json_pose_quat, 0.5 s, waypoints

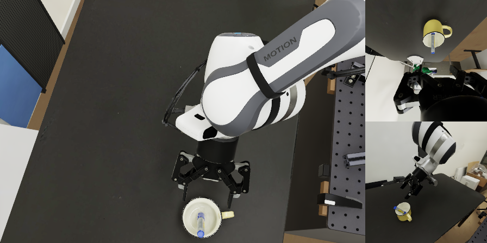R 474 307 206, 0 76 -66, -100 0 0, 88. Camera 511 386 989, 5 -30 -95, -99 -17 0
{"arm": {"position": [0.474, 0.307, 0.206], "rotation": [0.293, -0.645, 0.642, 0.294], "gripper": 0.088}}

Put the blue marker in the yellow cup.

{"arm": {"position": [0.471, 0.307, 0.208], "rotation": [0.292, -0.644, 0.643, 0.295]}}
